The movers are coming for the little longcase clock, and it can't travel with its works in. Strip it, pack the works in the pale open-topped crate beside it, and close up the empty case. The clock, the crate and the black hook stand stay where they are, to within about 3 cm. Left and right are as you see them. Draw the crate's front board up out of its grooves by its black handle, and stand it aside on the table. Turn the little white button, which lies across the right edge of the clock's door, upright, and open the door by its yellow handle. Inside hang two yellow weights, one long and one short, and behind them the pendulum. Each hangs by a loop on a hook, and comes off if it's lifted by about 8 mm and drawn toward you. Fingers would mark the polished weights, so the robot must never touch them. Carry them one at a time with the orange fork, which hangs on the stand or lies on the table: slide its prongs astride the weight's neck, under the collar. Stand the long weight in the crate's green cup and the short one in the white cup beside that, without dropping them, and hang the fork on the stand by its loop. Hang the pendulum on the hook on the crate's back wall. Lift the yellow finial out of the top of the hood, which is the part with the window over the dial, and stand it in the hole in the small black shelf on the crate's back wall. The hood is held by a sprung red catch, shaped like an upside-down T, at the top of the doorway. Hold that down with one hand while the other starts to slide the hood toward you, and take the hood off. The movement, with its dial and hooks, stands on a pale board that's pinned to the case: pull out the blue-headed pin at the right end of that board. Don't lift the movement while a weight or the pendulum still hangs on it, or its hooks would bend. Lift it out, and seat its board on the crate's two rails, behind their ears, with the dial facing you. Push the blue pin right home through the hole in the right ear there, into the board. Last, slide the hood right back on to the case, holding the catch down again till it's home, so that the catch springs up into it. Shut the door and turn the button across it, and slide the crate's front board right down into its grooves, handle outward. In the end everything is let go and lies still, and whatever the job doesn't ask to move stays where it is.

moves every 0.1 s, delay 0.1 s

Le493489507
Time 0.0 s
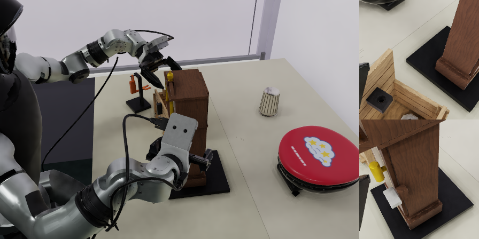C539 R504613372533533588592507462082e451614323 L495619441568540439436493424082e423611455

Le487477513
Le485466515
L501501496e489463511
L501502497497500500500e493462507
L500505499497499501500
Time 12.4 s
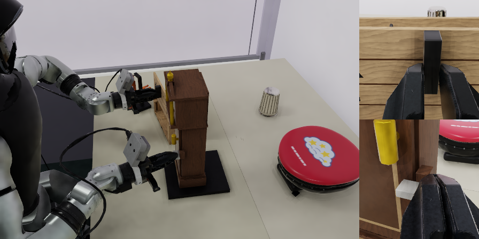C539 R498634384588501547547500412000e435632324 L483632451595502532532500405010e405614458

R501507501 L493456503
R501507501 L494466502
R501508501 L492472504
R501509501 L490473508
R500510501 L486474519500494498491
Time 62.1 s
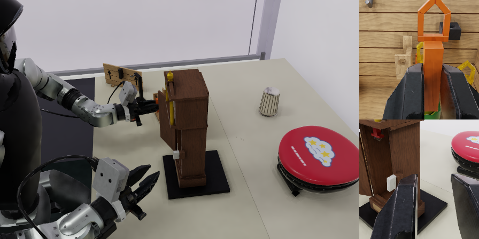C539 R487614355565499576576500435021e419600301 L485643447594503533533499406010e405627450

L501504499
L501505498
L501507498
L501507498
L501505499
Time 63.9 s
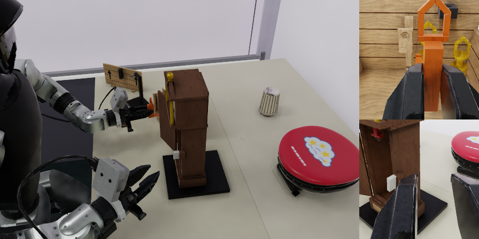C539 R487614355565499576576500435021e419600301 L476644444594502533533499406010e399626450

L471487500500498499491
L470493512500494499491
L469495521499491498491
L480497517499493498491
L480498519499492498491
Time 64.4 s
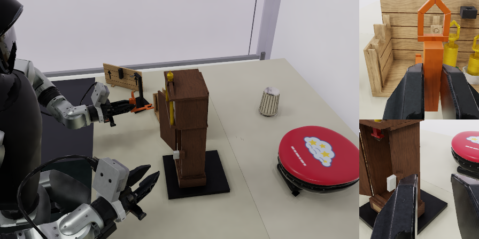C539 R487614355565499576576500435021e419600301 L463642449591502541541499409010e390621452

L476500523500491499491
L470503527501489500491
L472502530501491500491
L473503532500494500491
L475504533500495500491
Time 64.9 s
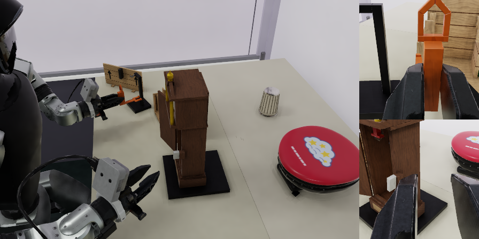C539 R487614355565499576576500435021e419600301 L453642460586501551551499414010e385616453

L475505534499497500491
L476506536
L481504528
L488504523
L492505519
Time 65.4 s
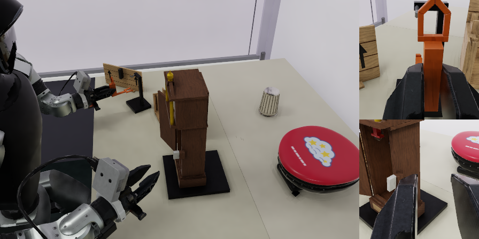C539 R487614355565499576576500435021e419600301 L446643471585499552552497415010e383612454

L500507518500498502491
L508507516500498503491
L514507513500498503491
L512509511500498504491
L510508510501498504491
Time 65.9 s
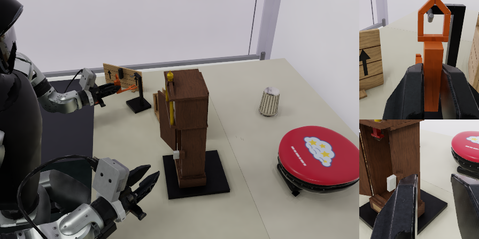C539 R487614355565499576576500435021e419600301 L451644476585499553552497415010e386613455

L504508507500498504491
L503507507500498503491
L503507506500499503491
L504506507
L503506507500498503491
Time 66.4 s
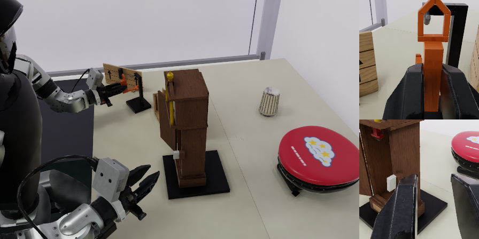C539 R487614355565499576576500435021e419600301 L455645478585499552552498415010e388615455

L504506507500498502491
L503506506
L500505505500498503491
L497505504500498503491
L497504504
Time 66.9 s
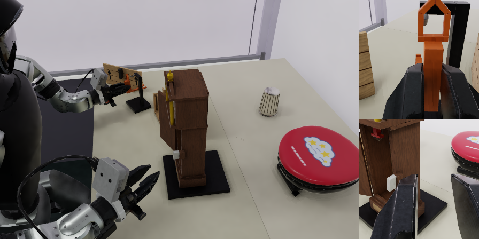C539 R487614355565499576576500435021e419600301 L457646478585500553553498415010e390616455

L497503504
L497503504
L497502504
L496503504
L497502503
L497502503
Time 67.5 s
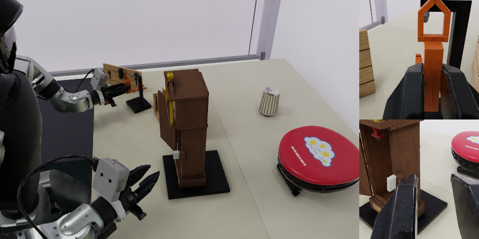C539 R487614355565499576576500435021e419600301 L457646479584501554554498416010e390616455

L497502502
L497502503
L497502502
L497502503
L497502503
L497502503
L497502503
L497502502
L498501502
L498501502
L498501502
L498501502
L498501501
L498501502
L499501502
L499501502
L503501505
L507500508
L506500507
L505501507
L505501507
L506500508
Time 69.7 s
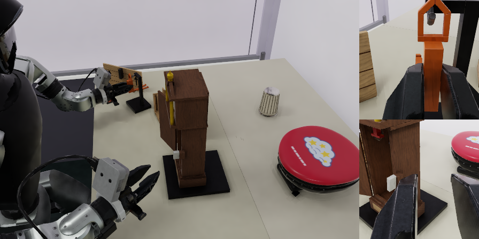C539 R487614355565499576576500435021e419600301 L459646481584501554554498416010e391616455

L504501506
L502500504
L500501503
L500502502
L500504502
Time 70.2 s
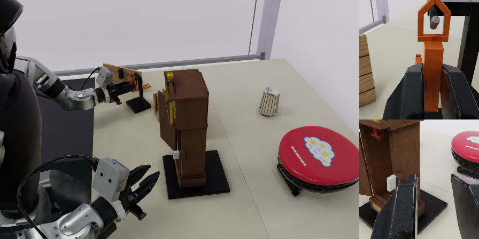C539 R487614355565499576576500435021e419600301 L460647482584502554554499416010e392617455

L500505502
L500506502
L500504501
L499503501
L499502501
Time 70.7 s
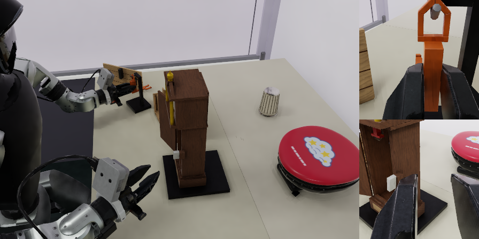C539 R487614355565499576576500435021e419600301 L461648482584501554554498416010e393619454

L499502501
L499502501
L499502501
L499502501
L499502501
L499502501
L499502501
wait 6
L499501500500500500515
L499501500500500500515
L500500500500500499512
L501497500
L501497500
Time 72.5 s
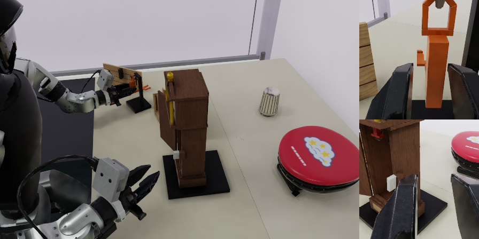C539 R487614355565499576576500435021e419600301 L460650483584502554555499416023e392619454

L501495499
L502495499
L495495494
L488495490
L485493484500502498493
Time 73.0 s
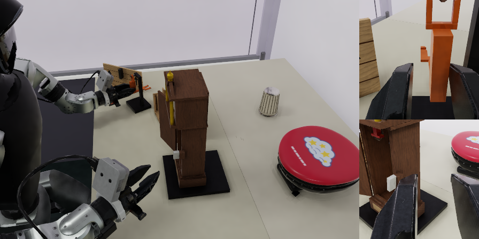C539 R487614355565499576576500435021e419600301 L458651482583503555555499417023e391619454

L487490482501503497493
L496487476501506497495
L503486472501509497500
L511483465500513497500
L515482461500514498500
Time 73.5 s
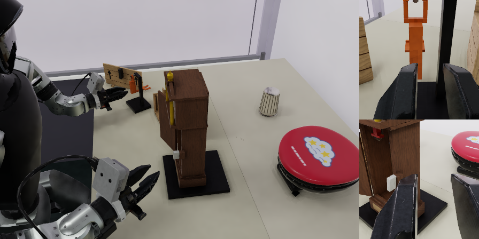C539 R487614355565499576576500435021e419600301 L455647473587502548549499413017e388616454

L515484464500513498500
L515486463500513498500
L516487461500514498500
L517486459500515499500
L518488458500514499500
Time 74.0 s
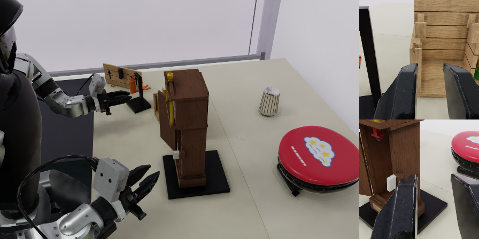C539 R487614355565499576576500435021e419600301 L462643458595501531531499405017e390614455

L518490458500514499500
L518491458499513498500
L517492458499514499500
L517492456499514499500
L516492457499514499500
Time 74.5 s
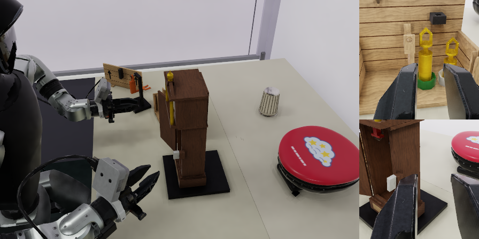C539 R487614355565499576576500435021e419600301 L469640442599502514514500401017e394617455

L517492456499514499500
L517492457499514499500
L516492457500514499500
L516493458499511499500
L517493457499508498500
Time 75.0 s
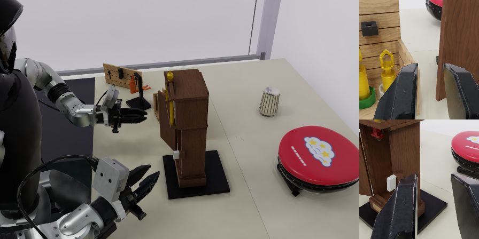C539 R487614355565499576576500435021e419600301 L477639425600502497497500400017e401622453

L517493459499506498500
L518494461500502498500
L519495462
L518496464501499499500
L518496472501497499500
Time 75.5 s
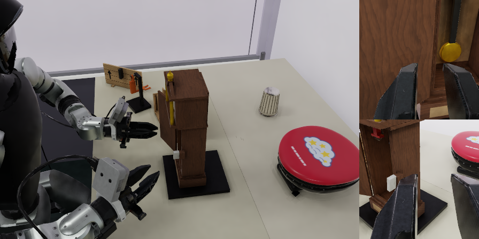C539 R487614355565499576576500435021e419600301 L486638408600502493493498400017e411631445

L518496479501496498500
L517495484500496498500
L514494487500497498500
L508493491
L508492494500499497500
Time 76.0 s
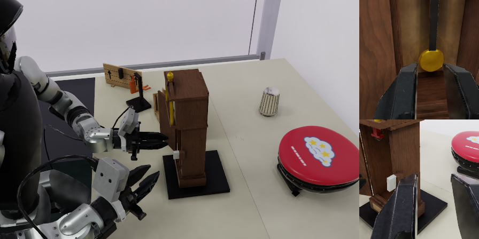C539 R487614355565499576576500435021e419600301 L492639402600504499499500400017e419634437

L508491494499499497500
L510490493499499496500
L509490494498498496500
L509490495499498496500
L509489494498498496500
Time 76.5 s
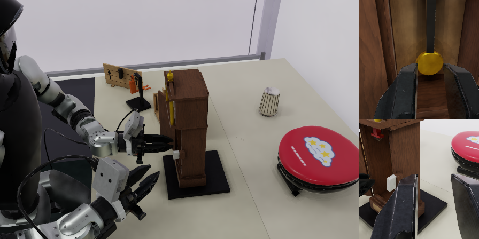C539 R487614355565499576576500435021e419600301 L495640401600504503503501400017e422635434

L508489495499499496500
L505489496499500496500
L502489497499501496500
L501488496498501496500
L501488496498501496500
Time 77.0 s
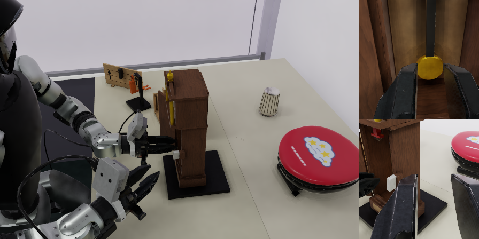C539 R487614355565499576576500435021e419600301 L497640400600504505505501400017e423635432

L501488496498501496500
L501489496498501496500
L501488495498501496500
L501490496498501496500
L501490496498501497500
L501491496498502497500
L501491496498502497500
L501492496498502497500
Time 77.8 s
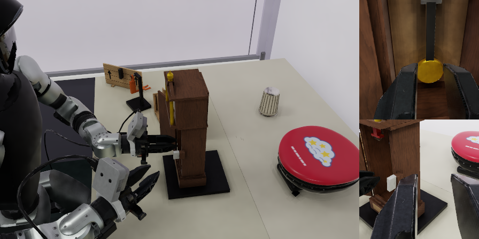C539 R487614355565499576576500435021e419600301 L497639400600503505505501400017e423635432

L501492496498501497500
L501492497498501497500
L501492497
L501492497
L501492497
L501492497
L501492497
L501492497
L501492497
L500494497
L500495498
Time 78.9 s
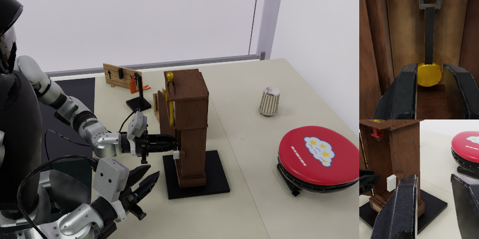C539 R487614355565499576576500435021e419600301 L497638400600501504504500400017e424635432

L500497499
L500498498
L500498499
L500498499
L506498499500499500500
L513498500
L519500501500497500500
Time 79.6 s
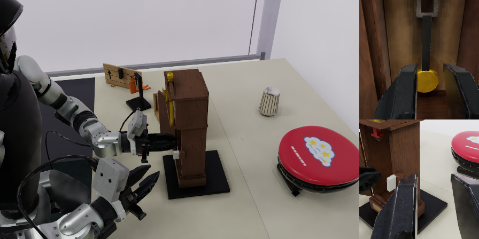C539 R487614355565499576576500435021e419600301 L499636399600499505505499400017e425635431

L520503503500497501500
L520502502499497501500
L520502503500497501500
L520502502499497501500
L520502503499497501500
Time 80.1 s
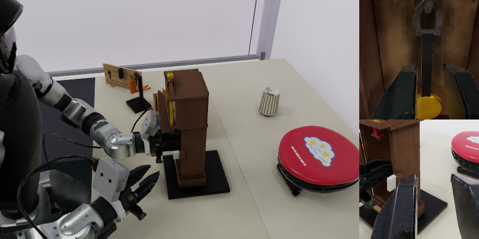C539 R487614355565499576576500435021e419600301 L508636400600499509509500400017e430633427

L513503503
L506502502
L502502501500499501483
L501500499500500500483
L501500499500500500493
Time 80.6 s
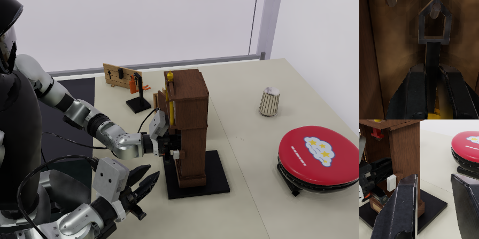C539 R487614355565499576576500435021e419600301 L511637401599500511511499401008e432632424

L500500499500500500493
L500500499500500500493
L500496499
L500491498
L500491498
L501495500
L494499500
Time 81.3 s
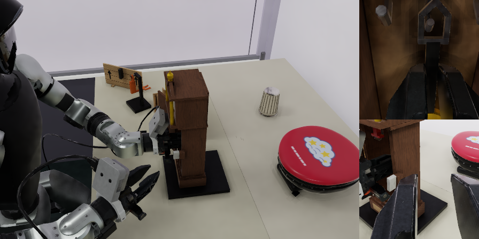C539 R487614355565499576576500435021e419600301 L511635400599500510510499401008e432632425

L488499499
L482499497500501501493
L480499496500502501493
L475499497500506500493
L470499497500508500493
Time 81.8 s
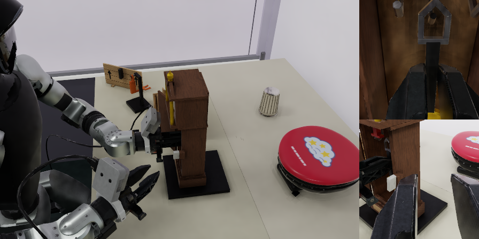C539 R487614355565499576576500435021e419600301 L504634400600501509509499400008e428633429

L465497501500510500493
L461495503500511500493
L463496512499509500493
L466497516498507500493
L472497523498504499493
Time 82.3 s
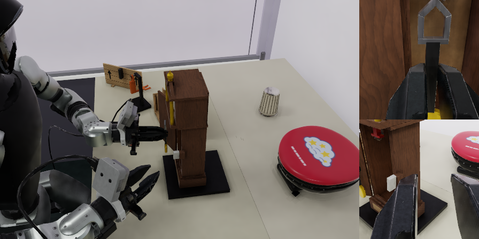C539 R487614355565499576576500435021e419600301 L489634406600501498498501400008e416632441

L477497529
L483497527
L486498530497498499493
L487500534497496500493
L488501535498495500493
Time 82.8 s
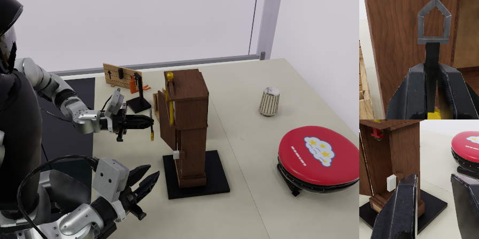C539 R487614355565499576576500435021e419600301 L480635419600501498498500400008e405626451

L492502537498492501493
L495503540498490501493
L497506542499488502493
L497507543499488502493
L497508545499487502493
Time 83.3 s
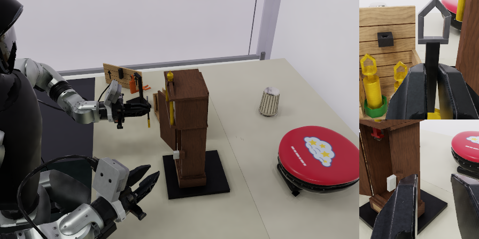C539 R487614355565499576576500435021e419600301 L478636434599502511511498401008e400620454

L497508544500487502493
L497507545500487502493
L497507546500487502493
L497506539500489502493
L501507535500490502493
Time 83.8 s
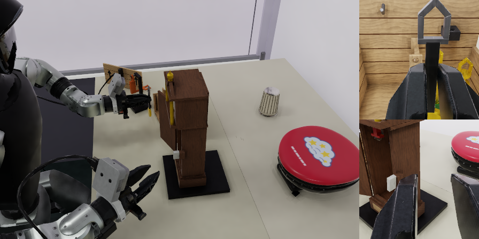C539 R487614355565499576576500435021e419600301 L477639451596504528528497404008e399619455

L505507532500491502493
L515508530501493502493
L522509525501496501493
L516508517501497502493
L513509515501497503493
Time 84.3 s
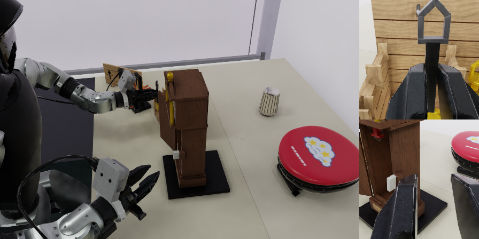C539 R487614355565499576576500435021e419600301 L484641460594504534534497406008e403620454

L514508512
L516508512
L512508512
L509507511
L508506510
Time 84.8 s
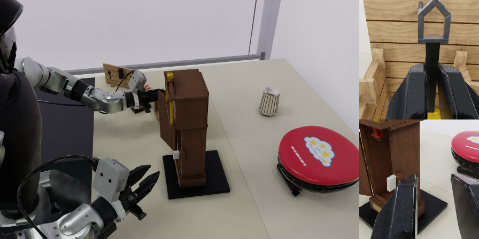C539 R487614355565499576576500435021e419600301 L491643462594505535535498406008e408623453

L507505509
L506504509
L506504509
L506504508
L504503507
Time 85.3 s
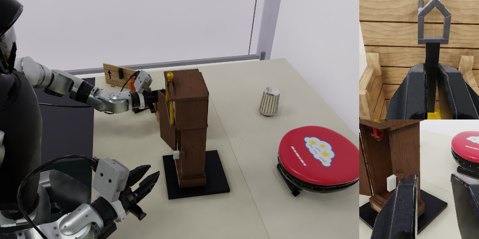C539 R487614355565499576576500435021e419600301 L495644463594506535535498406008e411624451

L501502507
L499502506
L499501505
L499501505
L499500505
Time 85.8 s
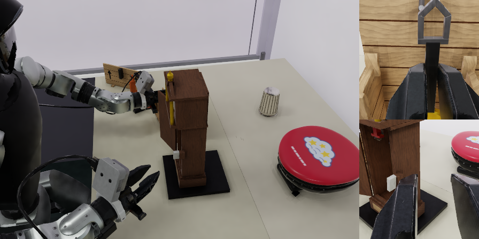C539 R487614355565499576576500435021e419600301 L495644464594506535535498406008e412624451

L499500505
L499500505
L499500505
L499500505
L499500505
L499500504
L500499503
L500499502
L500499502
L500499502
L500499502
L500499502
L500499502
L500498501
hold
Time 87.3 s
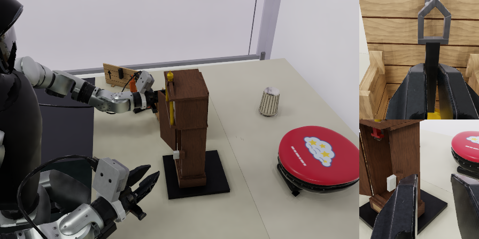C539 R487614355565499576576500435021e419600301 L495645465593507536536499407008e412624451

hold
hold
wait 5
L503499503500501499493
L506497505
L509498507
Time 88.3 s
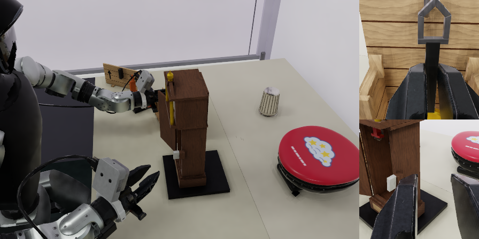C539 R487614355565499576576500435021e419600301 L496644466593506535535499406008e413624451

L510500506
L510502505
L508503504
L506503503
L504503501
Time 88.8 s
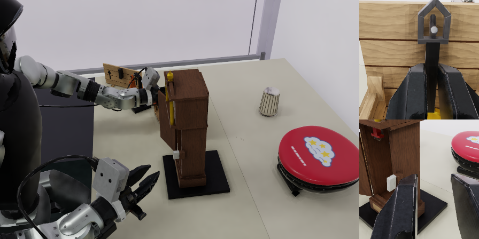C539 R487614355565499576576500435021e419600301 L500643467594506535535499406008e416624450

L502502500
L501503499
L501506499
L501507499
L501507499
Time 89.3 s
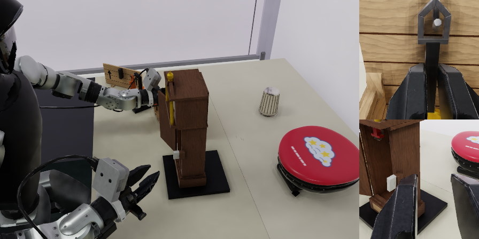C539 R487614355565499576576500435021e419600301 L500645468593506535536498407008e417625449

L501504499
L501502498
L500502498
L500502498
L501502498
L501502498
L500502498
